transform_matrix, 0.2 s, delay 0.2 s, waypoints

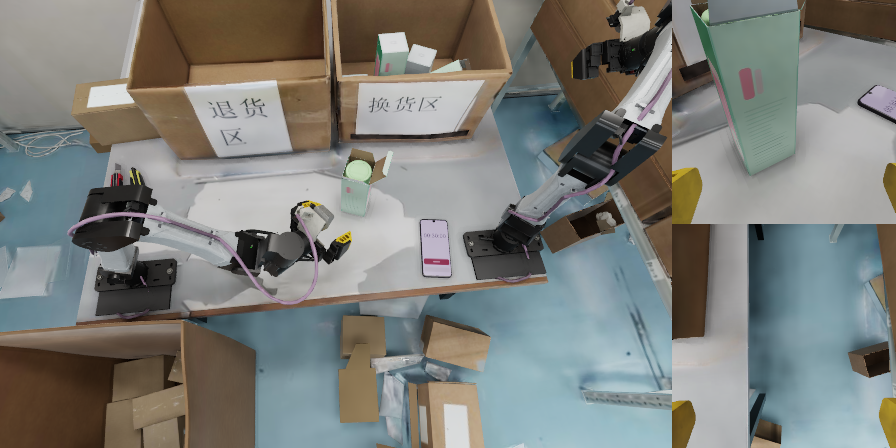R 274 -649 316, 50 -3 -87, 0 -100 4, 94. L 49 -32 129, 60 -75 -28, -78 -63 1, 94. Camera -301 -18 911, 40 -3 -92, -9 -100 -1
right matrix: 0.868 0.000 0.497 0.274 0.018 -0.999 -0.032 -0.649 0.497 0.037 -0.867 0.316; gripper: 0.094
left matrix: 0.184 -0.780 0.599 0.049 -0.215 -0.626 -0.749 -0.032 0.959 0.009 -0.283 0.129; gripper: 0.094

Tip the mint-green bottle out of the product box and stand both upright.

left matrix: 0.164 -0.782 0.602 0.045 -0.186 -0.623 -0.759 -0.052 0.969 0.012 -0.248 0.131
